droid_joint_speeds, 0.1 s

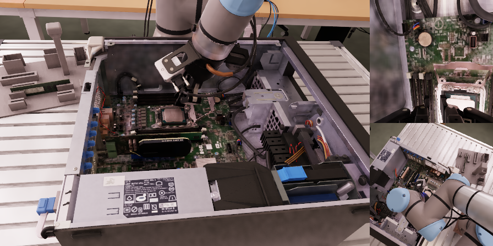R joints 76 -99 141 -122 -107 79, 282 -12 51, -25 -24 -94, 97 -5 -24, 19. Camera 771 -91 474, -68 13 -72, 12 99 7

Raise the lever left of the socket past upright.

[0.00, -0.02, 0.02, -0.01, 0.00, 0.00, 0.78]
